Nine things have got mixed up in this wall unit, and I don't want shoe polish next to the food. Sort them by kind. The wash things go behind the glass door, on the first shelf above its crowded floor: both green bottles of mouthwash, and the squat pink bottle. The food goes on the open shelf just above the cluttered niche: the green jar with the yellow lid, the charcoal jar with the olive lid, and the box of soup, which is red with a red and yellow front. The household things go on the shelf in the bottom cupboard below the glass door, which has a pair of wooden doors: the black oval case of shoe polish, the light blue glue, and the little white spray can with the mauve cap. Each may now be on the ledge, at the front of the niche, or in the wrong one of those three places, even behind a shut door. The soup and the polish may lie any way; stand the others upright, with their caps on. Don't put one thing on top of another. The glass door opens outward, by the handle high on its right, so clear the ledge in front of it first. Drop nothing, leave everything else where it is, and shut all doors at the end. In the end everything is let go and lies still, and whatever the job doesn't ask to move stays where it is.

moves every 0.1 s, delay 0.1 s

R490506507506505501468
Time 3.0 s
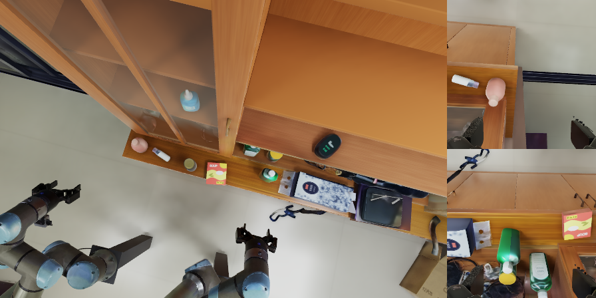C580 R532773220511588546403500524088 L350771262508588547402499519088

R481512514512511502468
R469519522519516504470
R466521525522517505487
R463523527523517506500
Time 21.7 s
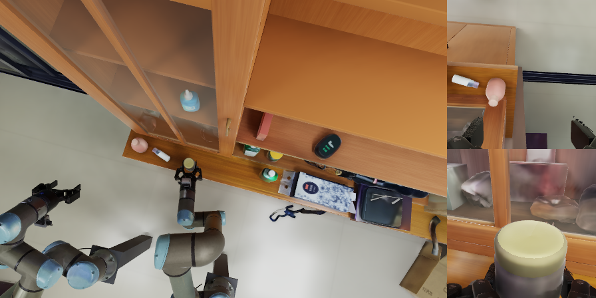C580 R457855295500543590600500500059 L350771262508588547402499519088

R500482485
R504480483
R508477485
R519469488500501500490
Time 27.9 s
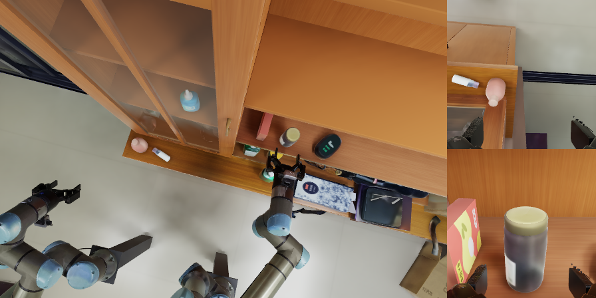C580 R563764293523542588597500474082 L350771262508588547402499519088

hold
R509501495498506500505 L511511500501502500460
R517503490496512501505 L523523501502504500460
R527505486494519502505 L539539501503507499460
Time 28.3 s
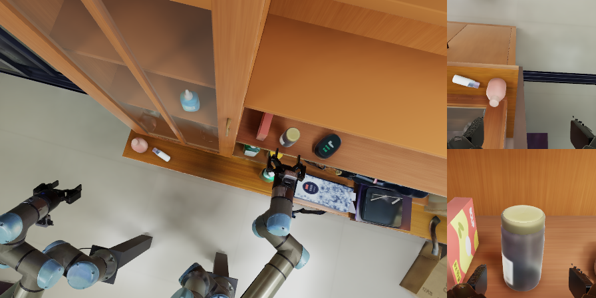C580 R566765292529545585595500468087 L354774262509587548402499521070

R530505484494521502500 L546545501504508499460
R534506485493523503500 L551552501504509498470
R536508487493525504500 L552553502505509499476
R534507491494525505500 L551555502504509498489
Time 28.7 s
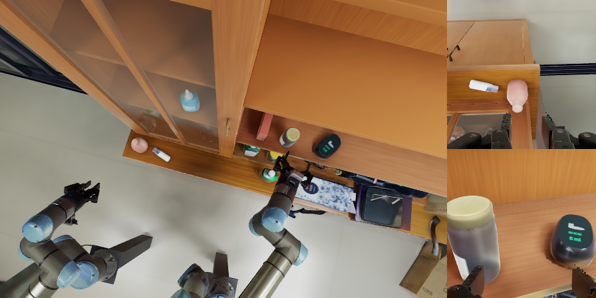C580 R578768286549553569582499442087 L371792263516585551405499531023

R531507494495523505500 L552556502504509499500
R524505497496518505500 L550557503503509498500
R520504498497515504500 L550558503504509499500
R510502499499508502500 L548560504504510498500
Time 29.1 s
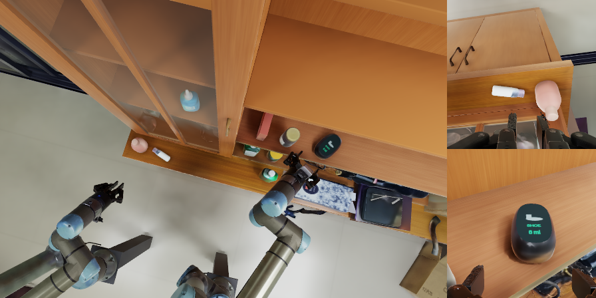C580 R588770285561560552565500424087 L390813264524582553409500542023

R504501500500503500500 L547560504504510499500
L544562505503510498500
L544563504503510498500
L541565504503510498500
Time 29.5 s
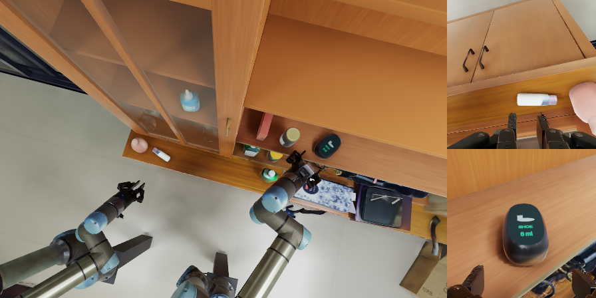C580 R589770285562560550562500422087 L407835266533578553415500553023

L540566504503510498500
L536567505504510497500
L533567505505510496500
L529568504505510496500
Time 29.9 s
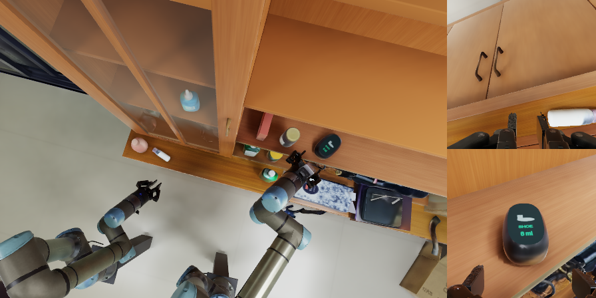C580 R589770285562560550562500422087 L421859268543574553423500563023

L528568504505510496500
L526567505505509495500
L524567507505509495500
L522568508505509494500
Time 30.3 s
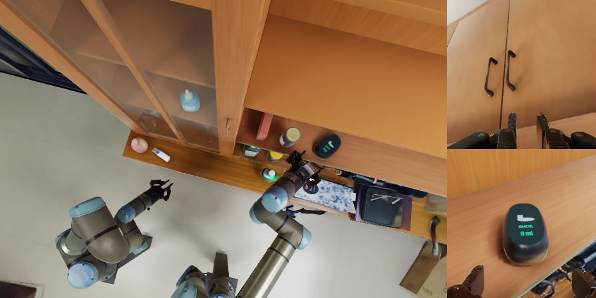C580 R589770285563560550562500422087 L431883270553567552431500572023

L521570508505510494500
L520571509505510494500
L520572510504510494500
L518567510504509494500
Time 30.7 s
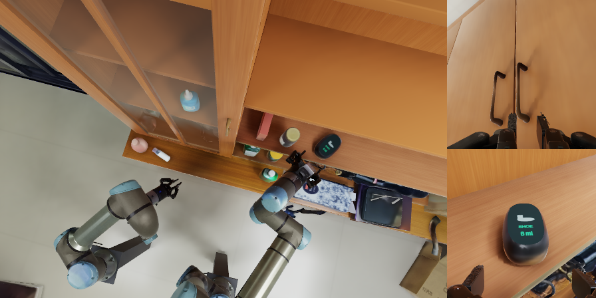C580 R589770285563560550562500422087 L438906273563560549439500579023

L516561509503508495500
L512546507503506496500
L509536506502505497500
L504519503501503498500
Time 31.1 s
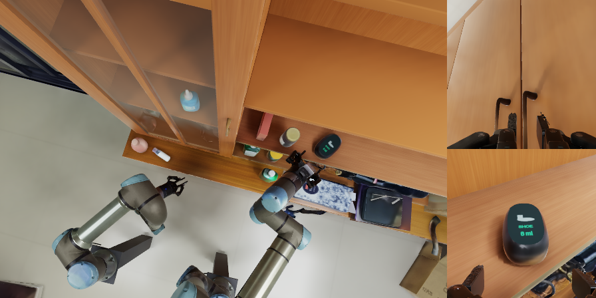C580 R589770285563560550562500422087 L444927277572553544448500585023

L501509501
hold
hold
hold
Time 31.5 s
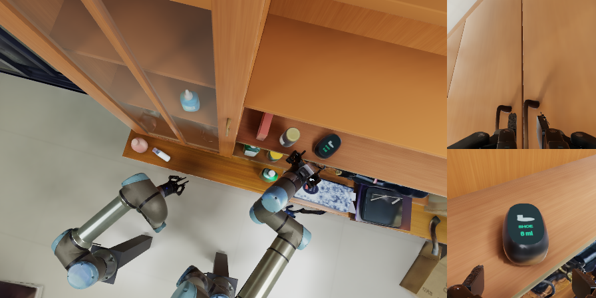C580 R589770285563560550562500422087 L444929277573553543449500586023

L508501504
L517500509
L525499514
L527497516
L524498514
